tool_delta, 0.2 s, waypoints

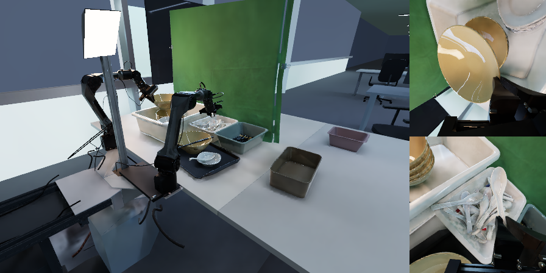R 53 398 1253, 21 73 65, 96 -28 0, 13. L -363 337 1383, 34 83 43, -56 55 -62, 3. Camera 572, 0 40 91, 100 -1 0

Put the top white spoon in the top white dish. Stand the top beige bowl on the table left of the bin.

R499467487506496502487 L463511481497494491497
